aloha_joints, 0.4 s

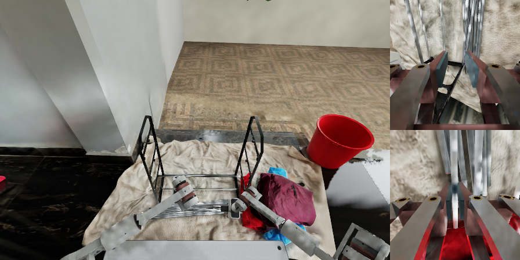R joints 124 -81 -146 -54 22 59 -43, 511 -177 25, 29 0 -96, 95 -8 29, 8. L joints -97 -100 149 -87 18 93 31, 516 82 224, 33 9 -94, -94 -1 -33, 27. Torso joints 106. Base. Camera 113 1 1051, 71 0 -71, 0 -100 0
[-1.701, -1.748, 2.603, -1.511, 0.316, 1.631, 0.542, 0.35, 2.166, -1.422, -2.549, -0.939, 0.390, 1.025, -0.748, 0.10, 0.106, 0.000, 0.000, 0.000]

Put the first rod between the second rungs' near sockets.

[-1.701, -1.748, 2.603, -1.511, 0.316, 1.631, 0.542, 0.36, 2.153, -1.404, -2.557, -0.977, 0.394, 1.036, -0.765, 0.00, 0.106, 0.000, 0.000, 0.000]
